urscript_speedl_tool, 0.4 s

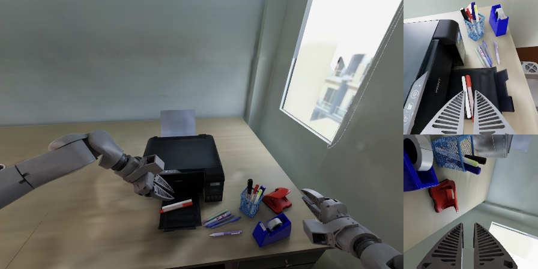R 396 510 415, 6 38 92, -22 -90 38, 24. L -125 539 438, 52 84 18, 12 14 -98, 18. Base. Camera 675, 0 51 86, 100 0 0

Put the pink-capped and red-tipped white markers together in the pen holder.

speedl(in_tool([0.000, 0.000, 0.000, 0.00, 0.00, 0.00]), a=5) # right
rq_move(204) # right
speedl(in_tool([-0.121, -0.019, 0.000, -0.04, -0.02, -0.56]), a=5) # left
rq_move(218) # left
set_base([0.000, 0.000, 0.000])
